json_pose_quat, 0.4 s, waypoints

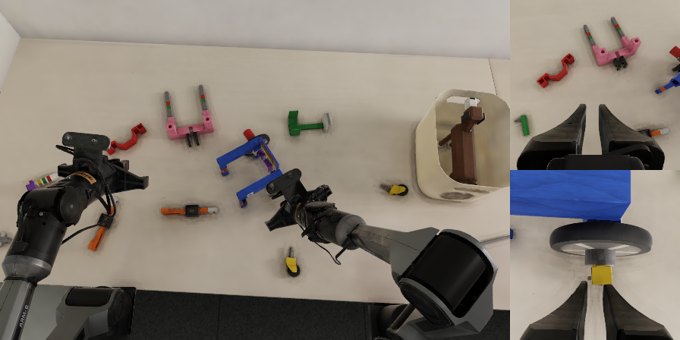R 256 -73 29, 42 18 -89, 55 -83 10, 14. L 262 281 201, 62 -6 -78, -10 -100 0, 12. Camera -3 0 878, 37 2 -93, 6 -100 0
{"right": {"position": [0.256, -0.073, 0.029], "rotation": [0.022, -0.927, -0.292, -0.233], "gripper": 0.014}, "left": {"position": [0.262, 0.281, 0.201], "rotation": [0.015, 0.942, -0.046, 0.332], "gripper": 0.012}}

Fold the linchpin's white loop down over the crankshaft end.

{"right": {"position": [0.261, -0.073, 0.027], "rotation": [0.018, -0.931, -0.282, -0.232], "gripper": 0.013}, "left": {"position": [0.262, 0.282, 0.201], "rotation": [0.015, 0.942, -0.047, 0.331]}}
